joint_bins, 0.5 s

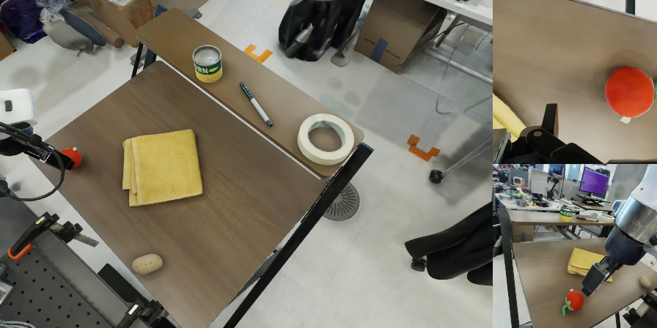R joints 42 29 -10 -141 3 179 17, 438 255 95, 17 3 -98, -24 97 -1, 84. Camera 460 -276 710, 35 29 -89, 65 -76 0

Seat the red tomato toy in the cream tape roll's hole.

133 129 128 125 132 132 135 239
